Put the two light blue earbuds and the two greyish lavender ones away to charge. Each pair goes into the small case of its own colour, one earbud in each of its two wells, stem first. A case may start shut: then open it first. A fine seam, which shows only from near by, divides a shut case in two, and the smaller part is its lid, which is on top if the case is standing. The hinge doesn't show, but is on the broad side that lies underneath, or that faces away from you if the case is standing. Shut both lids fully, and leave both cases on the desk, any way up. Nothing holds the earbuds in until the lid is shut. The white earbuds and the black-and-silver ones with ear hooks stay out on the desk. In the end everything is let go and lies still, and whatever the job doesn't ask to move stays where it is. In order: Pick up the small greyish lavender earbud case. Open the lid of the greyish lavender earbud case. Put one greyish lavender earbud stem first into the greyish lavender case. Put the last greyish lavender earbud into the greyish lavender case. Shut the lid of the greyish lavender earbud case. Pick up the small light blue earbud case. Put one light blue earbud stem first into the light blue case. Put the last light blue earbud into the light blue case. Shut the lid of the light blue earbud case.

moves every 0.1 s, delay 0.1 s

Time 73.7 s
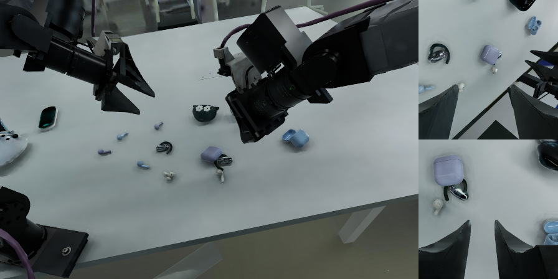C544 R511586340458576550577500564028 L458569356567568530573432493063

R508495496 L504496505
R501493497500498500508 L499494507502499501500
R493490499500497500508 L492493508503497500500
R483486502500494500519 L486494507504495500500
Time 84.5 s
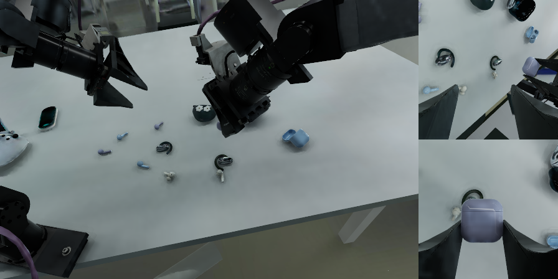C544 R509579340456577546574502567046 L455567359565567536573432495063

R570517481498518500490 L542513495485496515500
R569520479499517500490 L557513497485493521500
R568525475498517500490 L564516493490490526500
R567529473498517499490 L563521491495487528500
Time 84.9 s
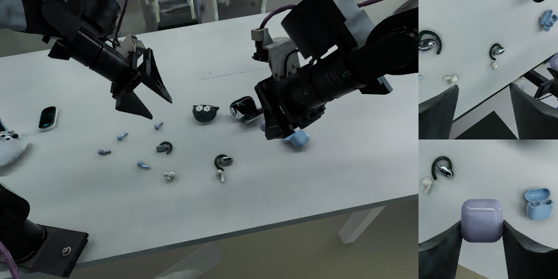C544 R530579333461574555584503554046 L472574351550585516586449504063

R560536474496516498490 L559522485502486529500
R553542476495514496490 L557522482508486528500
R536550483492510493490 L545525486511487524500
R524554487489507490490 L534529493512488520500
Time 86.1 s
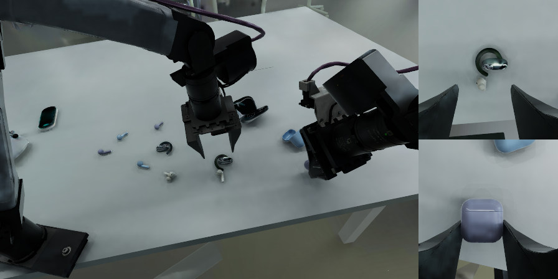C544 R547599324476583550591501541046 L495595339505598519599492513062

R508518498496502496490 L504496505504499500500
R507518498496502496490 L503498503
R506515498497502496490
R504508499498501498490
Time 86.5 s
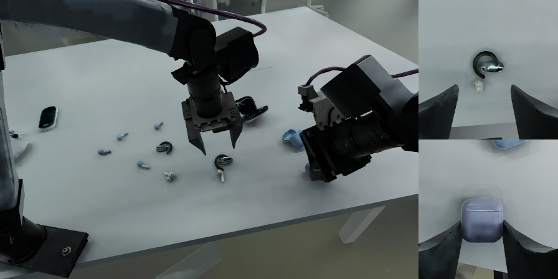C544 R549603324479585548592500540046 L496594340505597523599492514062

R503503499
R502502499
R501502499
R501502499
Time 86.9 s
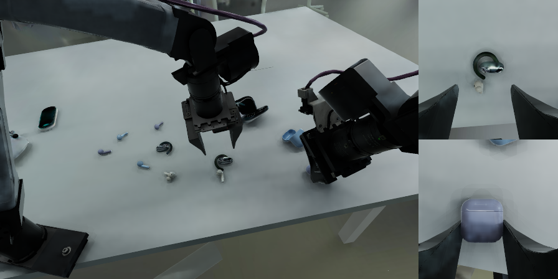C544 R549603324480585548592500539046 L496594340505597523599492514062

R500502499
R501502499
R500501499
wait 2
R500501499500500500525
R500500499500500500525
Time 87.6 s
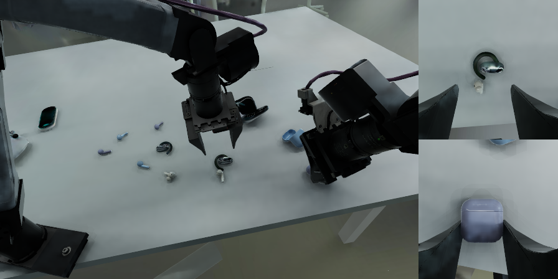C544 R549603324480585548592500539049 L496594340505597523599492514062

R500501499500500499520
R501501498
hold
hold
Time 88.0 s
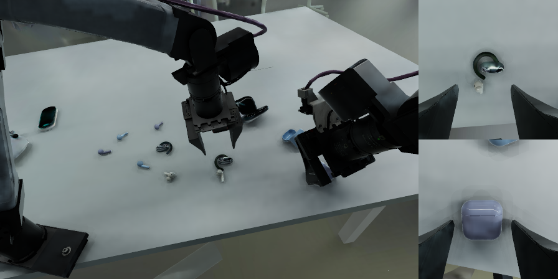C544 R549603324480585548592499539069 L496594340505597523599492514062

hold
R500495499498500500506 L502507501499500502500
R500489499496500500506 L504513502498500503500
R498487501490500498500 L507518504498500503500
R494485505486499497500 L507518504498500503500
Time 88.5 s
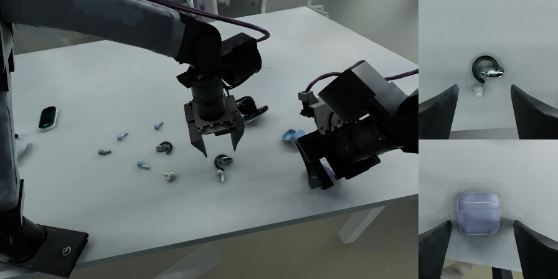C544 R552603321485590541592497539075 L496598340502598521599495514062

R489491511489499499500 L506514503
R489500510493499501500 L505512502499500502500
R492504506495499501500 L503510502
R494505504496499501500 L503509502499500501500
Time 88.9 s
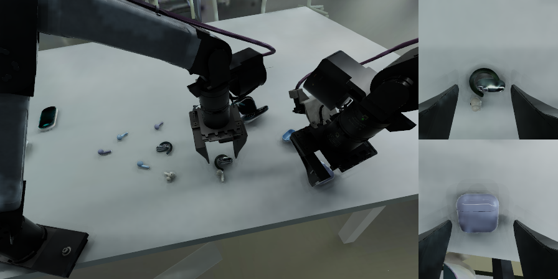C544 R551604322490594531592497538075 L497604341498598519599500514062

R494500505 L502505501
R494499504 L503501502
R495498504 L503499502
R495498504 L503499502
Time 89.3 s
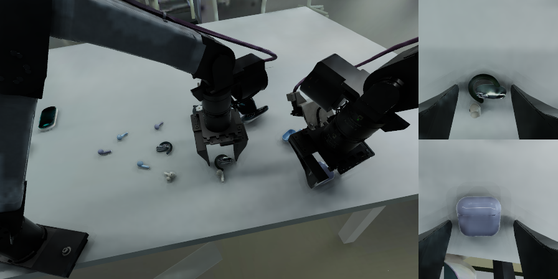C544 R551604322489595530592498538075 L497606341497598519599501514062

R495498504 L503499502
R495498504 L503499502
R496498503 L502499501
R497498502
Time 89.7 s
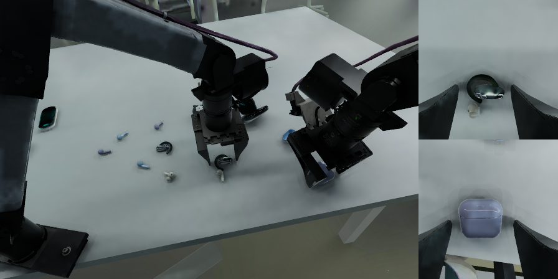C544 R550604323489595529592499538075 L497606341497598519599500514062

R498498502
R499498501
R500498501
hold
